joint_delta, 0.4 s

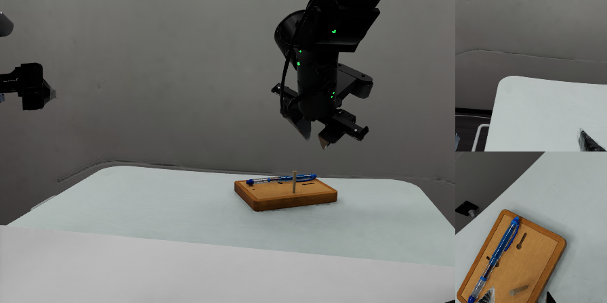R joints 32 100 58 -11 23 63, 397 -147 128, 64 -6 -76, -51 -78 -36, 37. L joints 6 0 2 -8 10 -5, 244 294 212, 97 -8 -21, -6 -99 9, 88. Camera -310 -108 279, 96 16 -24, 16 -99 0

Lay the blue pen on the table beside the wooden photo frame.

R480622694334414617499
